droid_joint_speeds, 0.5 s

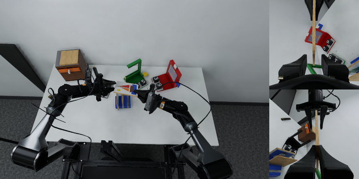R joints 18 63 -39 -80 -47 10, 241 -54 333, 43 90 -11, 52 -14 84, 5. L joints -13 66 -57 -68 51 -34, 275 66 332, 41 -82 -40, -53 14 -84, 30. Camera -98 -50 1001, 47 1 -88, 3 -100 1

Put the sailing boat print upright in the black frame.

[0.00, 0.00, 0.00, 0.00, 0.00, 0.00, 1.00, -0.24, 0.13, -0.02, -0.01, -0.28, 0.02, 0.70]
